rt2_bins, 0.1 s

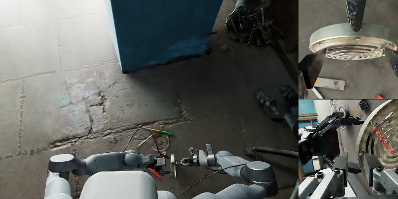R 280 -219 150, 0 92 -38, -1 -38 -92, 22. L 280 -206 112, 0 -79 -62, -100 0 0, 81. Camera 38 -50 1453, 46 -2 -89, -2 -100 2

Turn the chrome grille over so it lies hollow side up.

0 128 131 127 128 128 128 196 128 130 127 128 128 128 53
